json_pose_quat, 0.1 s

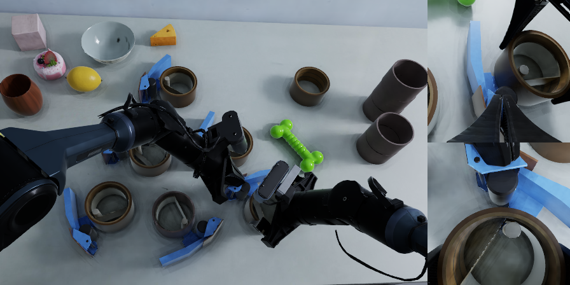R 212 -166 37, 27 36 -89, 79 -61 0, 87. L 260 -101 67, -15 -71 -69, -95 -9 30, 2. Camera 8 5 704, 46 -8 -88, -2 -100 9
{"right": {"position": [0.212, -0.166, 0.037], "rotation": [0.103, -0.873, -0.430, -0.206], "gripper": 0.087}, "left": {"position": [0.260, -0.101, 0.067], "rotation": [0.354, 0.715, -0.576, 0.177], "gripper": 0.002}}

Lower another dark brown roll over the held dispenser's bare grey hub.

{"right": {"gripper": 0.100}, "left": {"position": [0.257, -0.099, 0.059], "rotation": [0.347, 0.721, -0.577, 0.165]}}
